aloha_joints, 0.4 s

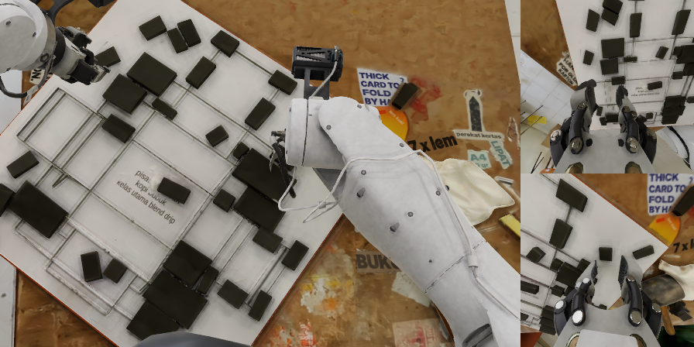R joints -12 -86 3 -61 -13 42 61, 521 38 61, 32 10 -94, 29 -96 0, 39. L joints -12 -20 16 -95 -3 4 -56, 475 368 161, 32 -11 -94, -34 -94 0, 34. Camera 184 4 981, 27 10 -96, 35 -94 0
[-0.204, -0.355, 0.277, -1.656, -0.045, 0.065, -0.985, 0.28, -0.205, -1.504, 0.045, -1.067, -0.226, 0.734, 1.067, 0.32]

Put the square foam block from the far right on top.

[-0.204, -0.355, 0.277, -1.656, -0.045, 0.065, -0.985, 0.29, -0.215, -1.554, 0.050, -0.996, -0.225, 0.740, 1.053, 0.32]
